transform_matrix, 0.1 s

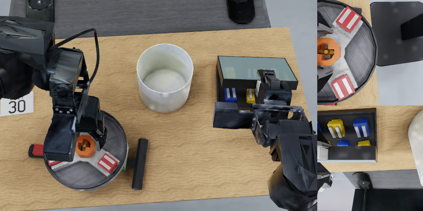R 483 -279 126, 79 -9 -61, 60 -7 79, 41. L 363 127 136, -31 4 -95, 12 99 0, 59. Camera 121 -14 895, 39 -3 -92, -7 -100 0
right matrix: 0.110 0.604 0.789 0.483 0.994 -0.065 -0.088 -0.279 -0.002 0.794 -0.608 0.126; gripper: 0.041
left matrix: -0.944 0.119 -0.308 0.363 0.114 0.993 0.035 0.127 0.310 -0.002 -0.951 0.136; gripper: 0.059

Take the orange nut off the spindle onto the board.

right matrix: 0.110 0.625 0.773 0.510 0.994 -0.072 -0.083 -0.282 0.004 0.777 -0.630 0.153; gripper: 0.040
left matrix: -0.943 0.120 -0.310 0.362 0.115 0.993 0.036 0.127 0.312 -0.002 -0.950 0.132; gripper: 0.058
